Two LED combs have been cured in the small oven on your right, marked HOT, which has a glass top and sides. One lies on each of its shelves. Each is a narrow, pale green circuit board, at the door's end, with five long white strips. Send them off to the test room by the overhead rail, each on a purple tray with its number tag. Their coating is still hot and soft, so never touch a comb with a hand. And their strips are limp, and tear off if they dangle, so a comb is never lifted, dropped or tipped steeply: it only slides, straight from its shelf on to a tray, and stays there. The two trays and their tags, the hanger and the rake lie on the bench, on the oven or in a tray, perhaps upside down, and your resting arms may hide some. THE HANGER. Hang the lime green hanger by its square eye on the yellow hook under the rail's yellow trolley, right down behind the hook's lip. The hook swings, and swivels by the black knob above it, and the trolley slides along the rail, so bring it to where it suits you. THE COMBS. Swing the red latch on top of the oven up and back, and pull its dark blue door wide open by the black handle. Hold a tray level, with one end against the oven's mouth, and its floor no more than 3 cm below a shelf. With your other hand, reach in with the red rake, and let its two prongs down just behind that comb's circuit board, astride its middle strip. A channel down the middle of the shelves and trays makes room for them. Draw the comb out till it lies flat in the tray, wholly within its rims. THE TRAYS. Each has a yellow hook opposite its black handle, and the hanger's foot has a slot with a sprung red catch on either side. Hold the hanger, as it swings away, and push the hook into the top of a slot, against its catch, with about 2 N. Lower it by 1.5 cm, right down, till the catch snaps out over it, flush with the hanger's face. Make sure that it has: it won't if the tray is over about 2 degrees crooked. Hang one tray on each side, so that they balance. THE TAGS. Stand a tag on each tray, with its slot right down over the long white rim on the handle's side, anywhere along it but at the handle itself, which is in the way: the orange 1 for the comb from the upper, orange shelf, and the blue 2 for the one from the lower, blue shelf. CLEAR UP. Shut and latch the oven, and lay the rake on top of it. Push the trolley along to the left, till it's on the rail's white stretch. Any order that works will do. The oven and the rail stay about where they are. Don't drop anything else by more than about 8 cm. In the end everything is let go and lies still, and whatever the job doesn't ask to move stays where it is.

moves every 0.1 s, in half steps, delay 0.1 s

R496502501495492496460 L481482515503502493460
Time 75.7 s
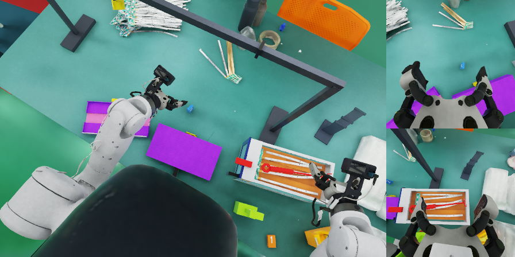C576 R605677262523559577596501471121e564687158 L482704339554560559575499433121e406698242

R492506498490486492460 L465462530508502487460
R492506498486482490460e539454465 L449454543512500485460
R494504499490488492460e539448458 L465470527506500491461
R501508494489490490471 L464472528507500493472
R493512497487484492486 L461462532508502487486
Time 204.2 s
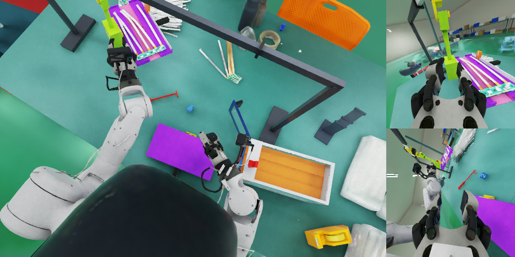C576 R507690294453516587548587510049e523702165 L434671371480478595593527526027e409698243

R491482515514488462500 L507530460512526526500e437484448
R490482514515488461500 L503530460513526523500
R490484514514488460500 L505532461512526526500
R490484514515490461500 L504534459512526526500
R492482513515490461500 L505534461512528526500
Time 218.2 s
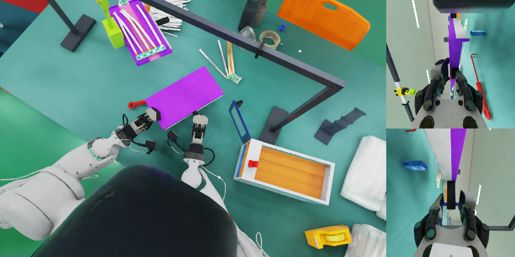C576 R507718318515500599501400500019e538701190 L465716321580501560499600500003e365674237

R498498501501500502481
R498498501501500502481
R498498501500500500481
hold
hold
hold
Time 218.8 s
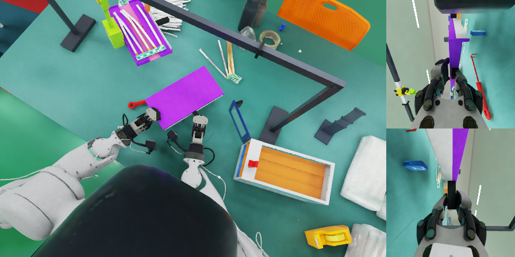C576 R507718318515500599502400500019e538701190 L465716321580501560499600500003e365674237

hold
L499500498500500500534
L499500498500500500534
L499500498500500500526
L498500501500500500507
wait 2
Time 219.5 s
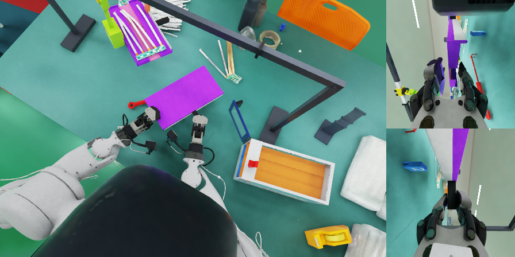C576 R507718318515500599502400500019e538701190 L465716321580501560499600500036e364673236

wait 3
L473502484
L447500470
L446506468
L445506471494500502500
L438504471491498501500
L458504480494498502500
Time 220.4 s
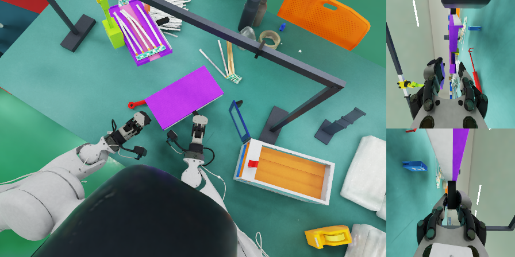C576 R507718318515500599502400500019e538701189 L451716314580502560500600497036e359666233

R505480492510492512490 L484506501489498502500
R508462483521486525490 L498504516482496502500
R516454477523484528490 L501504521482496502500
R515456479520484527490 L503504519482496502500
R515454479520484527490e509502463 L504504521482494502500
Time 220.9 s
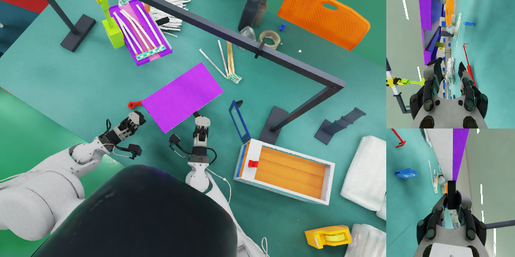C576 R508710314505487599522403486019e542700185 L449719317577513562498598482036e356661234

R512454478521484529490e503502465 L505500523484494501500
R514458477520484530490 L506502520484496501500
R512460478520482530490 L505500523484496501500
R512458478519482528490 L505500523484496501500
R510460479517482530490 L505500523484494501500
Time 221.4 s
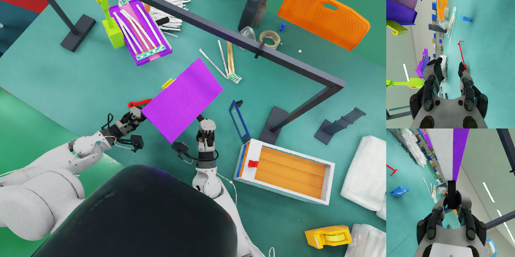C576 R510699308495470595550417476019e545700179 L450720322574524563498594466036e355660238

R509460480517480530490e502500484 L505502523484494501500
R507460481516480528490e496502483 L507502522484496501500
R507466481512480530490 L506500524482496502500
R504468481511478531490 L506500524484496501500
R501472480511478531490 L506498524484494501500
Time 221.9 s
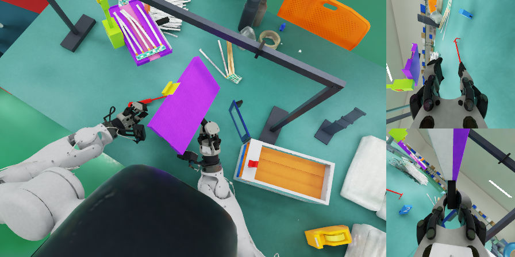C576 R511690304488456589575437479019e547699176 L451722327570535562499587451036e355660242

R499474479511478531490e488504489 L505502523482494502500
R497478481506478532490e484506487 L508498523485496503500
R498482482505478533490 L506500524485496503500
R492482481505478533490 L506500524484496501500
R492486481504478531490 L506500524484494501500
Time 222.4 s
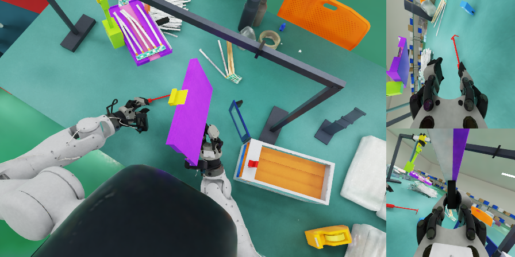C576 R510685299484446583592462494019e545700173 L452723333567547558500578437036e356662246

R490490480501476531490 L505502526484494501500
R488494482499476532490 L504502524484494501500
R487500480497476533490 L504502524484494501500
R484504479495476532490 L506500524484496501500
R482508480492476532490e483504478 L506502524485496503500
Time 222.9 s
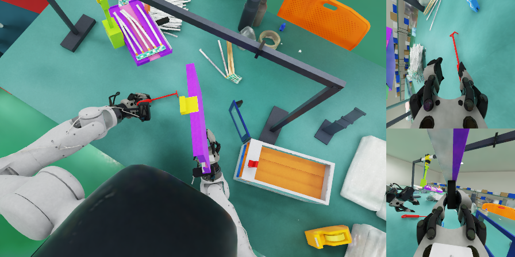C576 R507685294482443580598490515019e544700171 L453725338563557553503566425036e359664252

R481510479491476530490e483502478 L506502524485494503500
R484514479489480531490 L507502522484494501500
R482516480487478532490 L507502522484494501500
R481522479486478530490 L507504522484494501500
R481524479485478529490 L510502520484494501500
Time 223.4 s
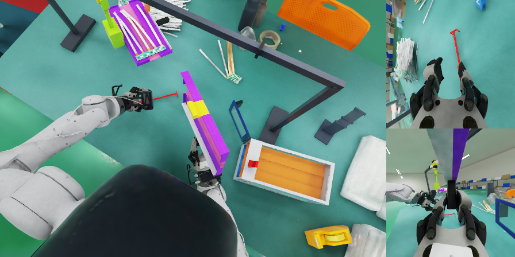C576 R502689289480447582592520535019e542700166 L454726343559566547506554416036e362668258

R481528479483478528490 L512502518483494499500
R481528479481478529490 L514502517483494499500
R483528478480478528490 L514504517484492501500
R483530478480480528490e493496471 L515502516484492501500
R485532477480480528490e492494469 L518502512483492499500
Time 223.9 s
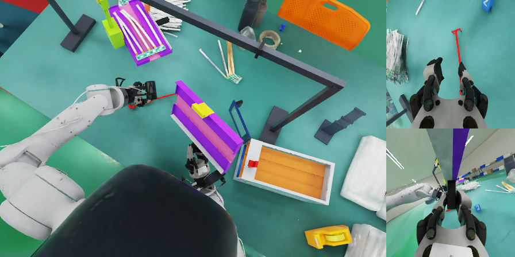C576 R497697284475456586575548546019e542699160 L456728347555573540512540409036e367672264

R489532476479480526490 L519502514484492498500
R492532477478482524490 L521502510486492500500
R492532477478482524490 L522502507484490501500
R489532476477480527490 L527502504484490498500
R491532475476480525490 L529502505484490498500
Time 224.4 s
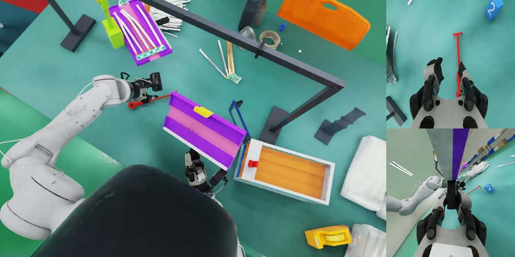C576 R494706279469468589552573544019e543696154 L460729349552579533520527406036e374676269

R492534474475482524490e507488474 L530502502486488500500
R494534473475482524490e504488473 L533500500487488499500
R497532473473484525490 L536502493487488499500
R498532475474484522490 L538502492487488499500
R497532473474482522490 L542500487489486498500
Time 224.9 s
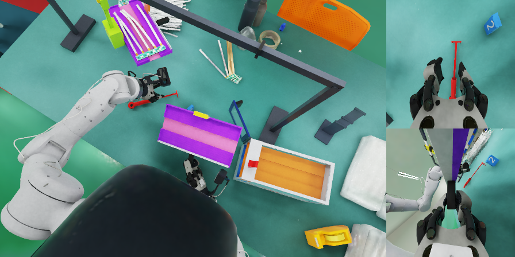C576 R492715272460482590527591530019e547693149 L467730349548583529531515406036e382680272

R497532473473482520490 L545500485490486499500
R499530472473484520490e516484485 L551500476492486498500
R499532472471486521490e513486484 L553498475493484497500
R501534473471486521490 L552500471493486497500
R501534473470484520490 L554500469493486497500
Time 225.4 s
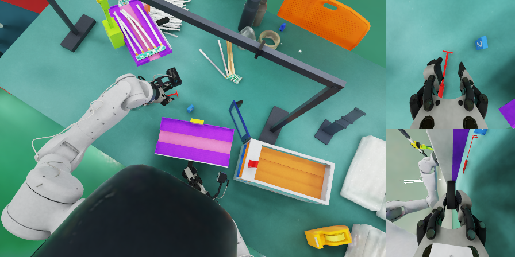C576 R491724265449496586505600507019e552690147 L477731344544584530546507411036e391686272

R502518484483492511490 L556498468494484499500
R502502496e498498497 L556498468494484499500
R499496503 L537496480496492498500
R499496503 L532498484497494499500
L531498485496490501500e520502509
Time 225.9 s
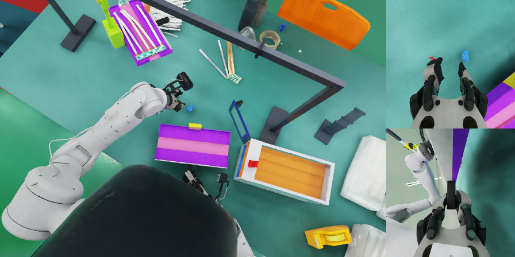C576 R491727263446500584500600500019e554688146 L487731339541586532557504418036e400690271

L538500478494492499500e520500509
L521498489
L518500491500496500500
L516500492500494500500
L520500487497496499500
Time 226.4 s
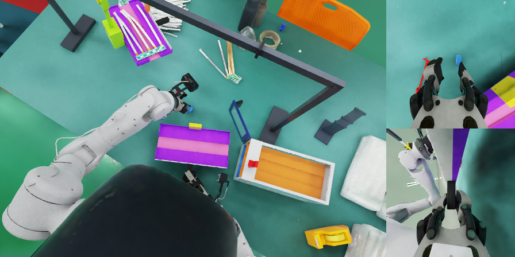C576 R491727263446500584500600500019e554688146 L493731335539586532562502421036e403690272

L516498492e503494515
L514498493499496498500e499492517
L509498496
L513498494500498500500
L513498494
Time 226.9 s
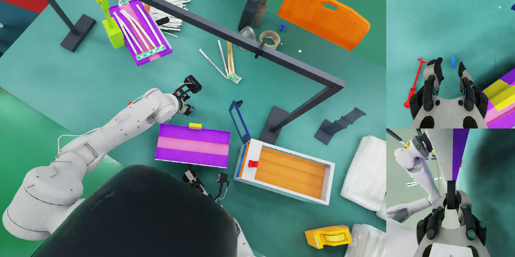C576 R491727263446500584500600500019e554688146 L495731334538586533565500424036e404690273

L508498495
L503500498e499494510
Le499494510
hold
hold
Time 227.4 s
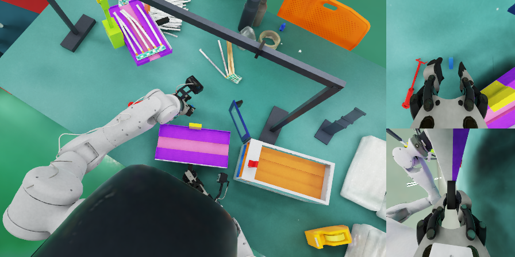C576 R491727263446500584500600500019e554688146 L497731333538587532565500424036e405690274

hold
L500524500498498501500
L500548500
L499554496
L500548493
L501526494500500500464
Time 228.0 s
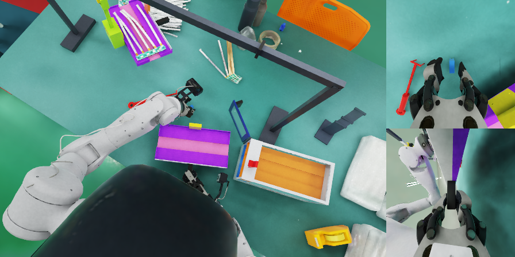C576 R491727263446500584500600500019e554688146 L496740334538587533566500425036e405690273

L501512494500500500464
L502502496500500500477
L502500496500500500488
L502500496500502500488
L502500496498502501488
hold
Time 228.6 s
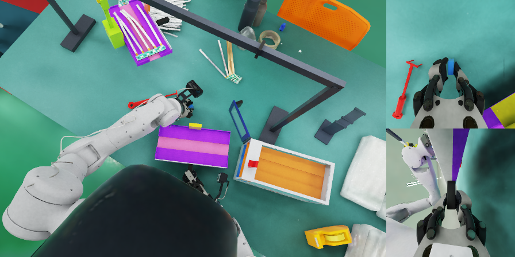C576 R491727263446500584500600500019e554688146 L496741333537587532565500424012e405691272

hold
hold
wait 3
L500470500
L500440500
L501422509
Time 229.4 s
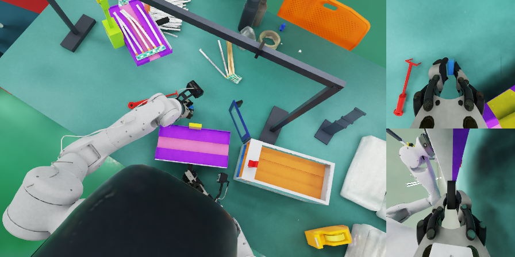C576 R491727263446500584500600500019e553689147 L497736332537588531565500424012e405690274

R498500516 L499422510
R496498534 L500422507e489476538
R494496542 L500420507e488470544
R492496543502502499490 L494422502504504499490
R491498544 L494424494503506498490
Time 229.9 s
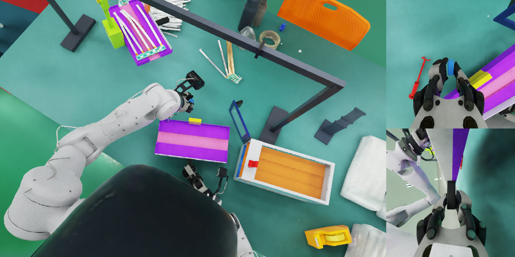C576 R491726270447500585500600500019e551692151 L497717332538587531564500423012e403685281

R492498543 L494428494502508499490e481464541
R492496550500502500490e468524528 L486444478502520499490e457456537
R491496559e460528533 L473460463503530501490
R489494564 L469480453503534501490
R490494566502504499490 L468492451503536501490e434460505
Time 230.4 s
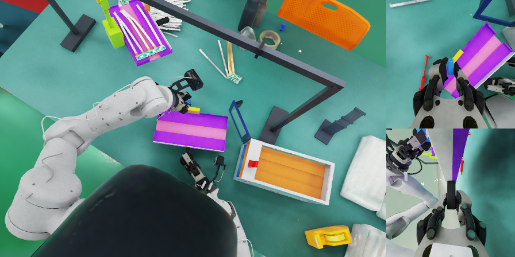C576 R488726283448500585500600500019e545697158 L493705323544587523546499411012e395677287

R496496541 L468500451500534500490e429450508
R495496515 L464502452501534502490
R497504499 L467502450501536502490
L469502449501536502490e448452501
L470500450501534502490e450446504
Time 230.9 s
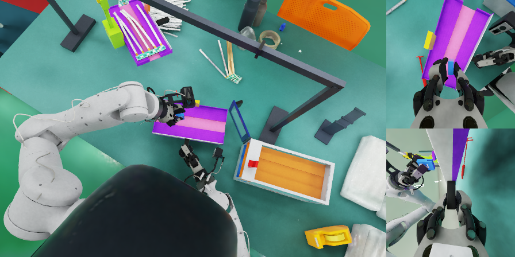C576 R488725288449500586500600500019e543699162 L487705309550586506515499401012e381668286

L467502453501534502490
L472504454500532500490
L474508460501528502490
L479506468501522502490
L486514483500512500490e484480498
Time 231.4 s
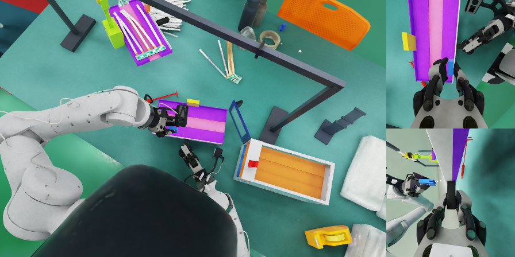C576 R488725288449500586500600500019e543699162 L480706298549587493487499401012e373660286

L493520493e490488499
L493522497
L496518498501502502490
L496514498
L498512497
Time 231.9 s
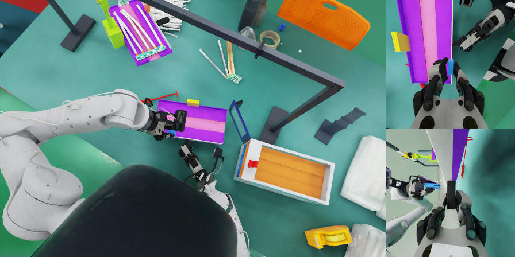C576 R488725288449500586500600500019e543699162 L479710297549587492485500401012e371658285

L498512497500502500490
L498514497
L499512498
L499506498
hold
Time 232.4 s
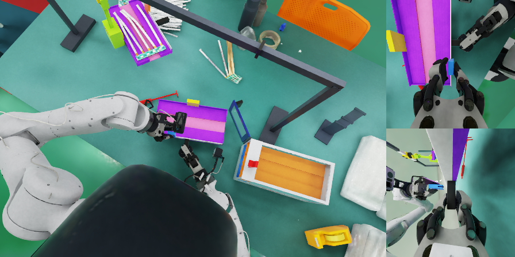C576 R488725288449500586500600500019e543699162 L479713297549587492484500401012e371659285

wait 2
L500506500499502498490
L501510502
L498514504
L499514503501500497490
L500514500
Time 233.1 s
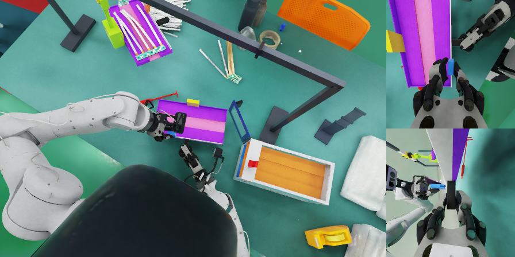C576 R488725288449500586500600500019e543699162 L480715297550586491483500402012e371659284

L497516499
L498514501
L500514500
L500510500
L499510498
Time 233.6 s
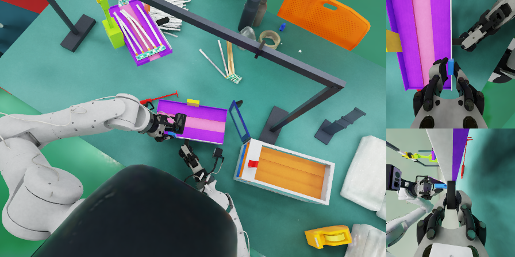C576 R488725288449500586500600500019e543699162 L479718297550586491483500401012e371660283

L499512498
L499510498
L502504499
hold
hold
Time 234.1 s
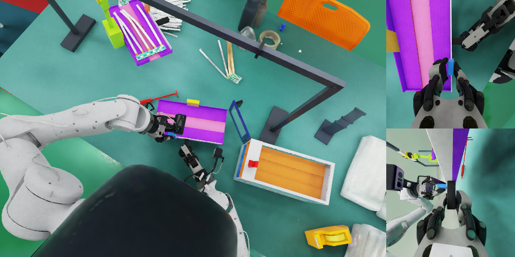C576 R488725288449500586500600500019e543699162 L479719297550586491483500401012e371661283

hold
hold
L500500500500500500522
L500500500500500500522
L500500500500500500518
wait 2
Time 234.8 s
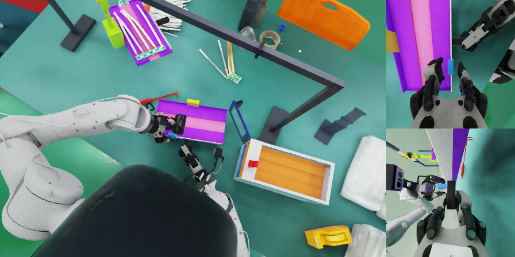C576 R488725288449500586500600500019e543699162 L479720297550586491483500401033e371660283

hold
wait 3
L487474509500498500516
L474448519500496500516
L471450526503496501510
L462486534501494502500
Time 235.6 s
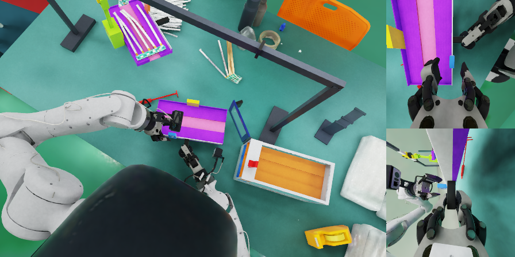C576 R488725288449500586500600500019e543699162 L476712299551586492485500401048e368654283

L451512542500490500500
L440524551499488503500
L457518533501492504500
R505504482 L460518533501492502500
R510508467500504500490 L454520542500490500500
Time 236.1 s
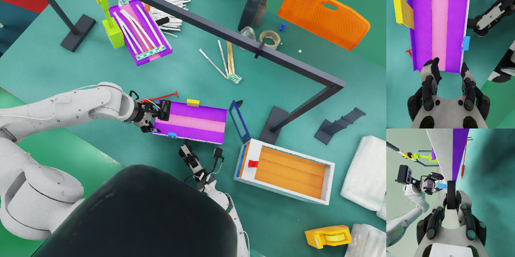C576 R488725287449500586500600501019e543699161 L466715308552585495491500400048e362643282

R512512456500506500490 L440528554501488504500
R506508470 L460518533499492503500
R508508468498504501490 L462518534499492503500
R512506464500508500490 L457522545500490500500
R511512455500506500490e488488455 L448528556501486502500
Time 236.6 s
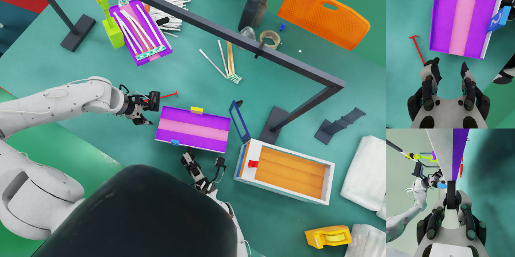C576 R491727279454500589500600501019e544696154 L456720319552585499500499400048e360636282

R506510470e488492470 L462522534499490503500
R507508471498506501490 L468524535499490503500
R510506465500506500490 L467530548500486500500
R508512457500506500490 L466534553500484500500
R508510468 L475524535500488500500
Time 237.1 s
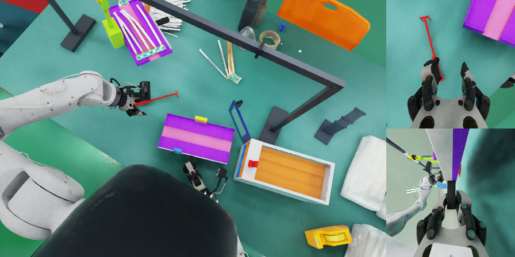C576 R493729270458499591501600501019e543694147 L447727331551586505511499401048e360637281

R505508475 L485520531500490500500
R507504478500504500490 L487520532500490500500e503538493
R507504478 L491520530500490500500
R504504481 L492516524500492500500
R505504485500502500490e490494485 L493512519500494500500
